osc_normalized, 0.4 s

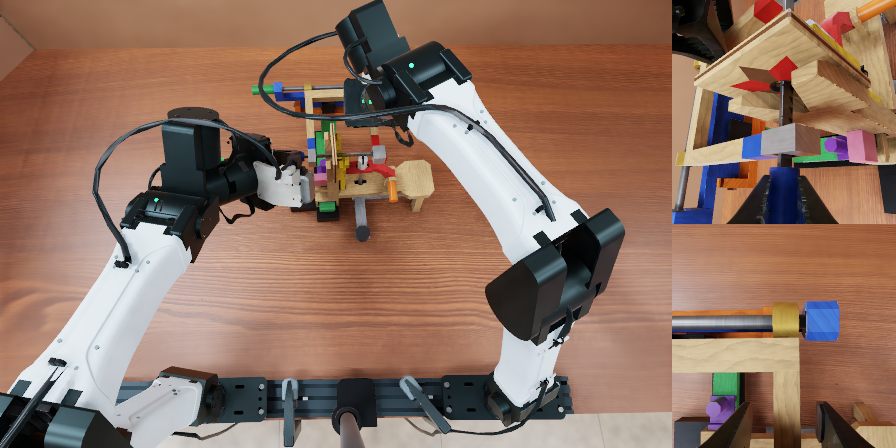R 452 -32 203, 47 5 -88, 5 -100 -4, 33. L 360 93 208, 54 -65 -54, -72 -1 -69, 13. Camera 62 30 787, 31 0 -95, -1 -100 0

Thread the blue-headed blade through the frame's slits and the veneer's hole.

[-0.114, -0.189, 0.142, -0.018, -0.021, -0.142, 0.28, 0.000, 0.000, 0.000, 0.000, 0.000, 0.000, 0.99]
